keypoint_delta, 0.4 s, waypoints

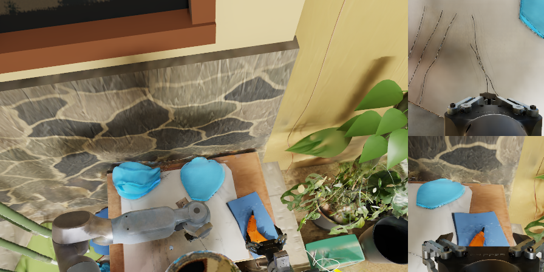R 190 1277 291, -17 59 79, 98 -1 22, 103. L -41 1339 272, 0 100 0, 83 0 55, 1. Camera 1384, -1 88 47, 100 1 0

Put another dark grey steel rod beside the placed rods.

L458502484497501493501501507
